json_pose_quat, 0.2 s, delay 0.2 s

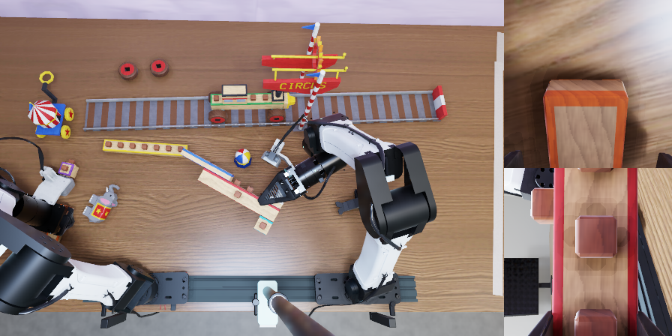R 191 -25 144, -48 85 -22, 21 -13 -97, 31. L 165 480 24, 0 -1 -100, -29 -96 1, 63. Camera 40 21 912, 28 -2 -96, 0 -100 2
{"right": {"position": [0.191, -0.025, 0.144], "rotation": [0.614, -0.741, -0.243, 0.122], "gripper": 0.031}, "left": {"position": [0.165, 0.480, 0.024], "rotation": [0.004, 0.989, -0.149, 0.000], "gripper": 0.063}}

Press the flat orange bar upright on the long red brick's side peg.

{"right": {"gripper": 0.000}, "left": {"position": [0.167, 0.481, 0.015], "rotation": [0.002, 0.990, -0.144, 0.003]}}
